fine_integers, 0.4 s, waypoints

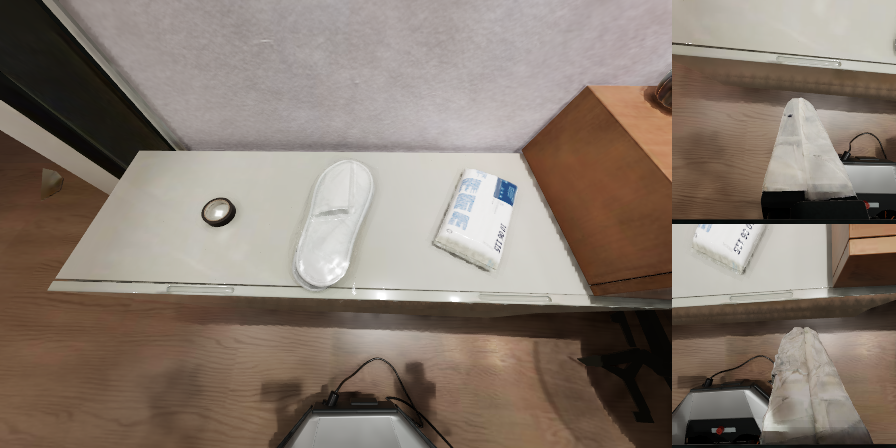R 245 -333 238, 65 2 -76, -10 -99 -11, 0. L 255 322 254, 65 -4 -76, 2 -100 7, 0. Camera 294 30 359, 45 1 -89, -2 -100 -3
24454,-33344,23761,-28720,2031,-10628,0,25519,32194,25406,28917,658,10700,0

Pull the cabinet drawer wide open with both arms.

34136,-28718,17769,-29837,1729,-4643,0,36590,28611,19424,30231,162,5028,0
